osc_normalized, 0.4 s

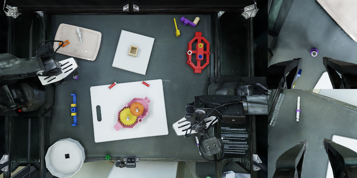R -145 -246 123, -59 -19 -78, -32 95 1, 31. L 90 275 59, 0 0 -100, 49 -87 0, 45. Camera 15 -8 701, 3 -1 -100, 0 -100 1

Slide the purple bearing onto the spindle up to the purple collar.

[-0.111, -0.225, -0.145, -0.035, 0.067, -0.063, -0.01, 0.000, 0.000, 0.000, 0.000, 0.000, 0.000, -0.49]
